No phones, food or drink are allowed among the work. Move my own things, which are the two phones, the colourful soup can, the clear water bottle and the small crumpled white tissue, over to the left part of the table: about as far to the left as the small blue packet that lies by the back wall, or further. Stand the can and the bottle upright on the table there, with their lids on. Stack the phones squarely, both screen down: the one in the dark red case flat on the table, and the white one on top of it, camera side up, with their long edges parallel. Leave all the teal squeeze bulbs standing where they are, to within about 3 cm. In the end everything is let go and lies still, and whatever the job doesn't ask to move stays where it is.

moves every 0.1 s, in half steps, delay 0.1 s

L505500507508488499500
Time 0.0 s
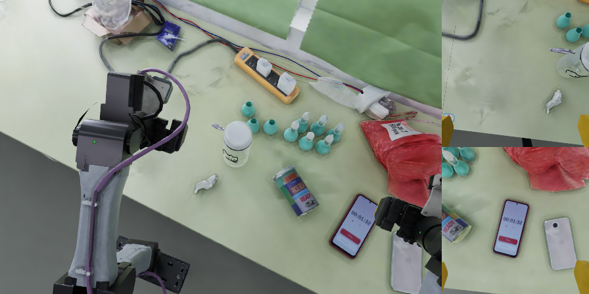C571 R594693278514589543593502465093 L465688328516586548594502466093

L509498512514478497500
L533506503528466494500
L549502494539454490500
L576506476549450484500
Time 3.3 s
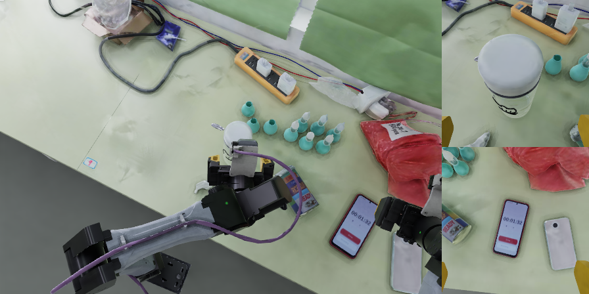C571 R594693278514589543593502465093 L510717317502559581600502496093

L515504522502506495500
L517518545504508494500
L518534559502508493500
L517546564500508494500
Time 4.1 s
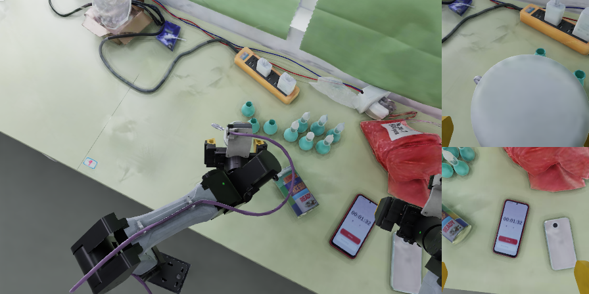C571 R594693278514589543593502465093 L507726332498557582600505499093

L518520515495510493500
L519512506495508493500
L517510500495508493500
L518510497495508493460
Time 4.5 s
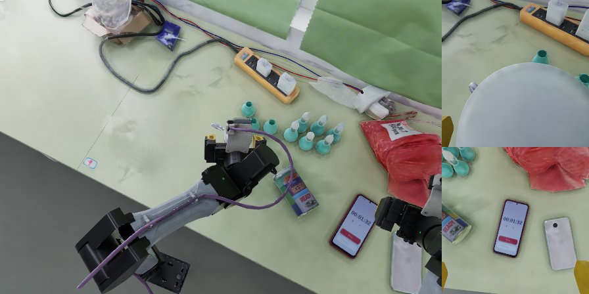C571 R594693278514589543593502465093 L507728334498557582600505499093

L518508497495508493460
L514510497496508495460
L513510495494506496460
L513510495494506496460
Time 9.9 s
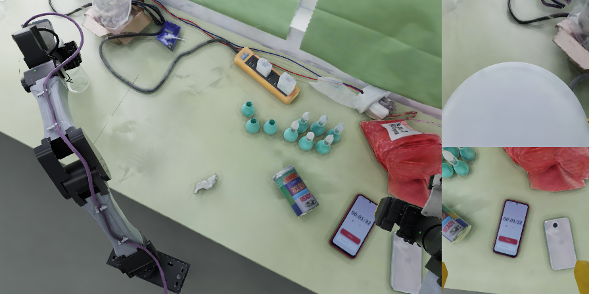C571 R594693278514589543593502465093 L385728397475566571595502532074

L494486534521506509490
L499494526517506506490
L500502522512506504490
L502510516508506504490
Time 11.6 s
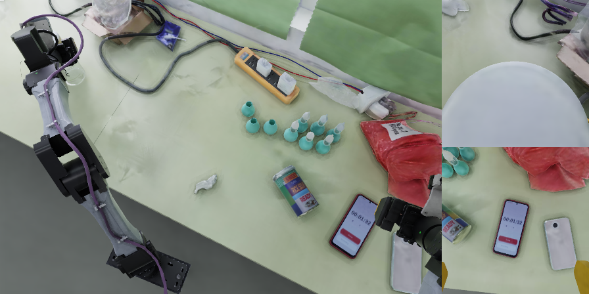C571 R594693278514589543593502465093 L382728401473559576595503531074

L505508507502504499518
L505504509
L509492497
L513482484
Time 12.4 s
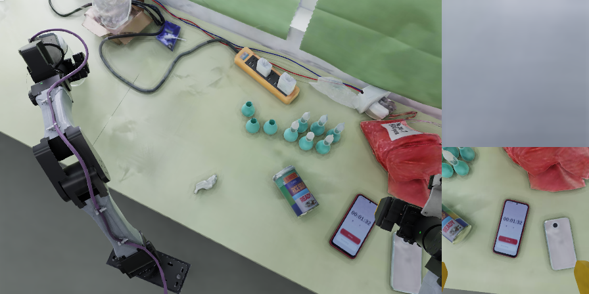C571 R594693278514589543593502465093 L386736391476566571595501531092

L591366383501492502500
L618422392490488495500
L641480403476484488500
L657512407468484484500
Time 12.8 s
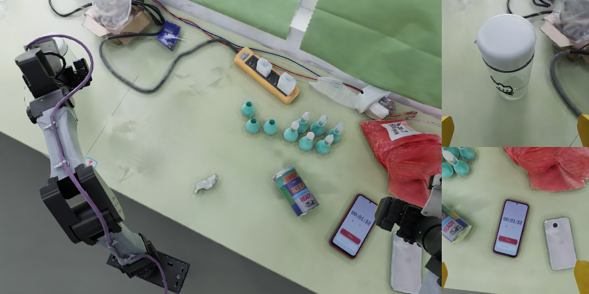C571 R594693278514589543593502465093 L399717375474564572595501532092

L654514404467480485500
L643504397470476488500
L636494396472474489500
L633494393473474491500
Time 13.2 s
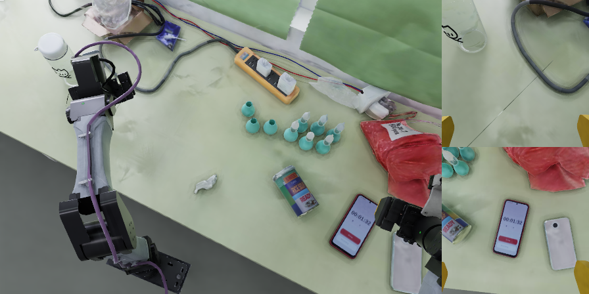C571 R594693278514589543593502465093 L427721365479577561594499533092

L631498393471472490500
L630502390471472490500
L626502391469472492500
L624492396474472493500
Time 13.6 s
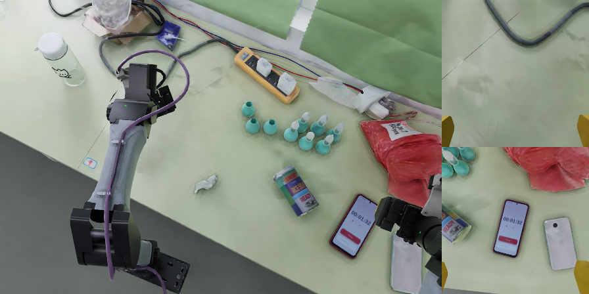C571 R594693278514589543593502465093 L453725353483586548593498536092

L622484403476472492500
L622486410474474493500
L622498410470474494500
L621506408467476497500
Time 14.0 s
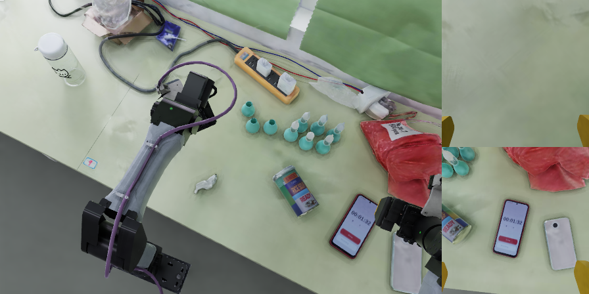C571 R594693278514589543593502465093 L478725342488592537592495540092

L623506405466476496500
L624504404466478494500
L626502402466478494500
L625502400464480494500
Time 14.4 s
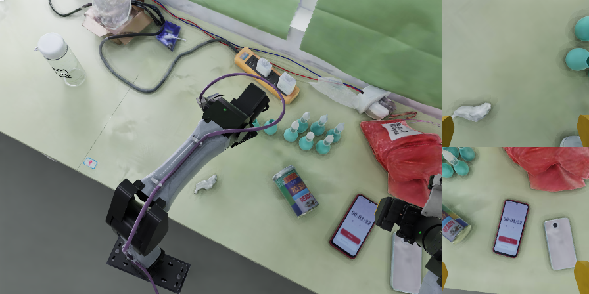C571 R594693278514589543593502465093 L503728332492597524590496544092

L622502399463482497500
L620504398461482498500
L621504401463484499500
L624506404467486497500
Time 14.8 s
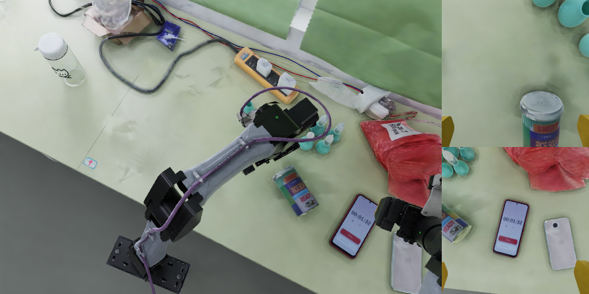C571 R594693278514589543593502465093 L529730321499599511588496548092

L608524417471490498500
L589544428476492498500
L534550447481494507500
L501544463487494511500
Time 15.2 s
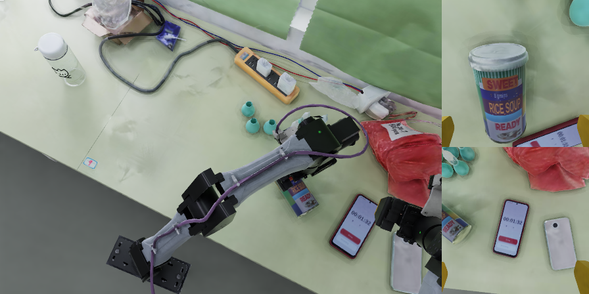C571 R594693278514589543593502465093 L550737311505600501587496549092

L485520478493496509500
L482506481495496508500
L486496484496498506500
L486492484496498506500
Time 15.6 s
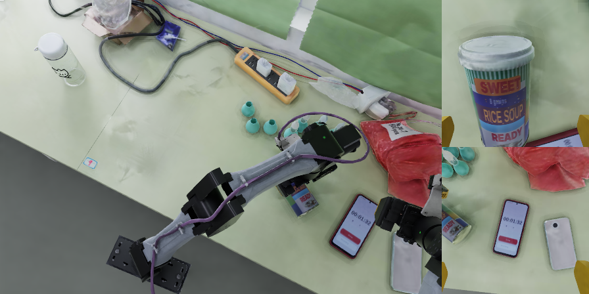C571 R594693278514589543593502465093 L551742310503600498587498549092

L485492482496498508500
L483490483496498508500
L483490483496498508500
L483490483496498508500
L483490483496498508500
L483490483496498508500
L482490485496498508500
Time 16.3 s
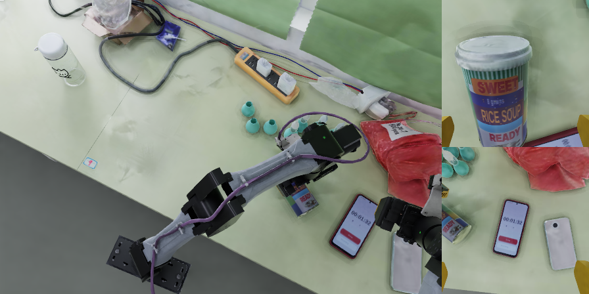C571 R594693278514589543593502465093 L551742310503600498587498550092

L482492485496498508500
L483492489496498506500
L490492491
L493492492
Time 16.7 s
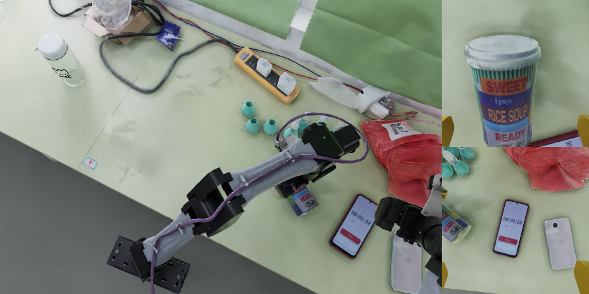C571 R594693278514589543593502465093 L550742309501600497586500551092

L493490494
L493490494
L495490493
L496492495
L496490495
L496490495
L496492495
L496492495
L496492495
L496492495
L503502497501502497500
L507514497504502494500
L507534497504502494500
L512542498505502490500
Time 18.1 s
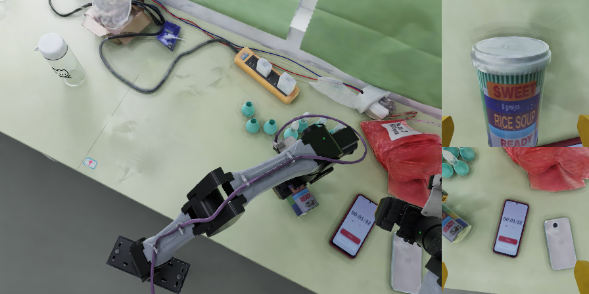C571 R594693278514589543593502465093 L548746308498600495586504551092

L518536502508502486500
L519532506507502485500
L522516507509500484500
L522508507508502486500
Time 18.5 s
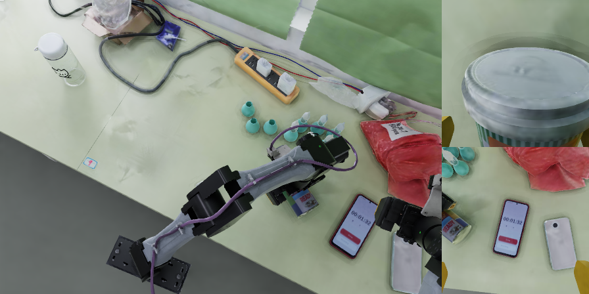C571 R594693278514589543593502465093 L546757306495600494586508551092

L519498506508502486500
L518494504506502487500
L514492503505502490500
L516484503505502490500
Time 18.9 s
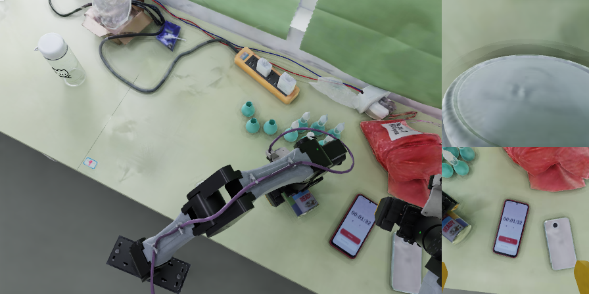C571 R594693278514589543593502465093 L546760306495600494586507551092

L516482503505502490460
L514482503505502490460
L514482503505502492460
L511482502505502492460
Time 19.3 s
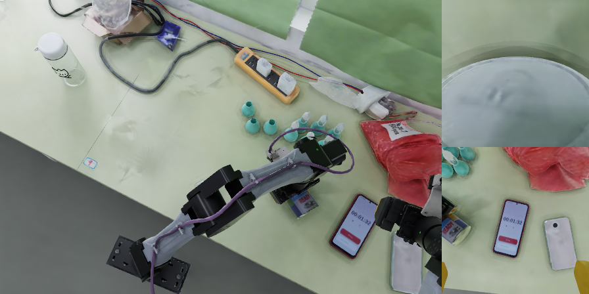C571 R594693278514589543593502465093 L546760307496600495586506551066

L511482502505502492460
L511482500505502492460
L511482502505502492490
L511482502504502492490
L511482500504502492490
L511482500504502492490
L511482502505502492490
L511482502505502492490
L511482502504502492490
L511482500504502492490
L511482502505502492490
L511482502505502492490
L511482502504502492490
L511482502504502492490
L511482502504502492490
L511482502504502492490
L511482502505502492490
L511482502504502492490
L511482502504502492490
L511482502504502492490
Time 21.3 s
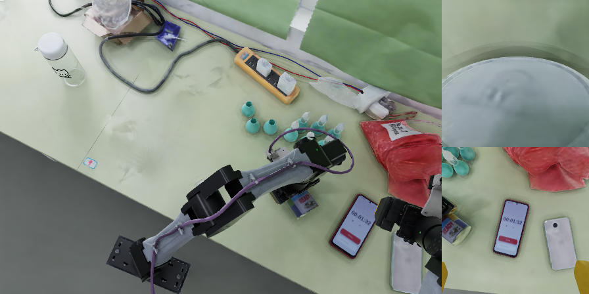C571 R594693278514589543593502465093 L546760307497600495586506551066

L511482502504502492490
L511482502504502492490
L511482502504502492490
L500466496501502497490
L488450490499502503490
L490406497502502499490
L496364506505504496490
L479342542520506480490
L454342571533506468490
